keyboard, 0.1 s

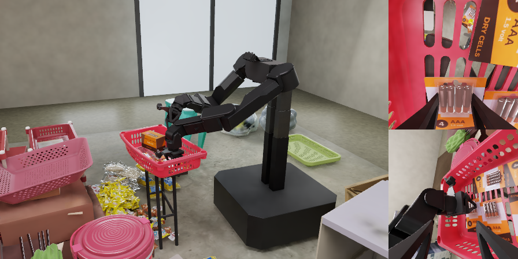R -129 616 1768, -22 45 -86, -33 80 50, 59. L -106 793 1626, 0 100 0, -63 0 78, 42. Camera 797, 0 34 94, 100 0 0

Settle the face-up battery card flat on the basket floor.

L> a2 r2 s1 x11
